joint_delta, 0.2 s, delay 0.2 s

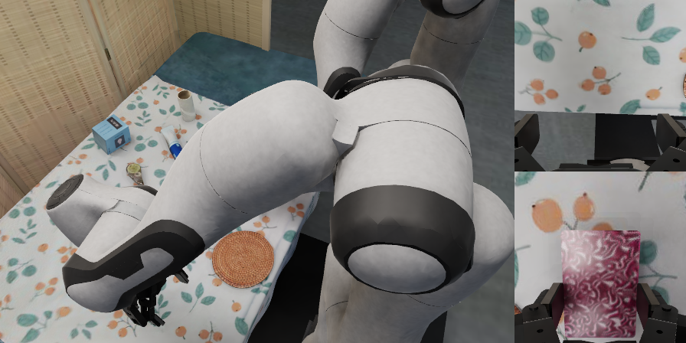R joints 31 -1 0 -163 2 163 1, 310 -61 56, 0 1 -100, -28 -96 -1, 52. L joints 21 -8 -13 -147 2 116 -38, 335 307 158, -38 1 -93, 0 -100 -1, 85. Camera 69 491 926, 25 -56 -79, -92 -40 0

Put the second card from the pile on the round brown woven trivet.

R545521544549483469532490 L500500500500500500500501
